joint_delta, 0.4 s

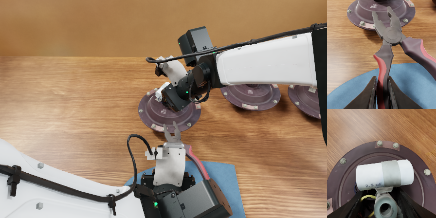R joints 25 116 78 -16 -13 -19, 442 0 88, 42 45 -79, 75 -67 2, 38. L joints -69 99 37 2 -52 -53, 237 1 64, 84 0 -54, -2 -100 -2, 15. Camera 1 -1 531, 67 3 -74, 3 -100 -1

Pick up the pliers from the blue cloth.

R500500500500500500489 L519515475530522553485
